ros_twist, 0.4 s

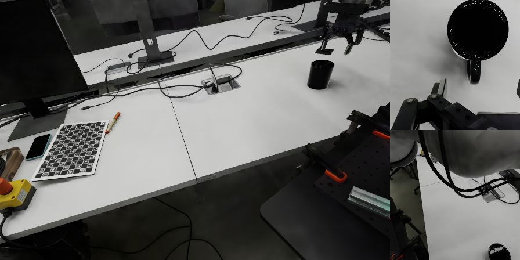R 465 -444 117, -1 28 -96, 100 4 0, 86. Camera 33 470 523, 68 -35 -65, -55 -82 -13

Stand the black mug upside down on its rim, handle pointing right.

twist: {linear: {x: -0.001, y: 0.000, z: -0.002}, angular: {x: 0.00, y: 0.00, z: 0.00}}
gripper: {position: 0.086}
